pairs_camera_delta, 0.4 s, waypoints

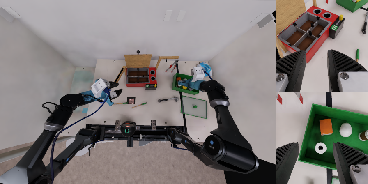R 345 -77 618, -2 -25 97, 100 1 3, 53. L -121 -26 509, 68 -30 68, 56 80 -21, 32. Camera 691, 1 -28 -96

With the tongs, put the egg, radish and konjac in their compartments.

R: position x=-58 y=-90 z=-2 rotation rx=+8.6 ry=+0.6 rz=-1.5 grip=+1 | L: position x=-52 y=-27 z=-45 rotation rx=+9.4 ry=+9.5 rz=-10.5 grip=+1
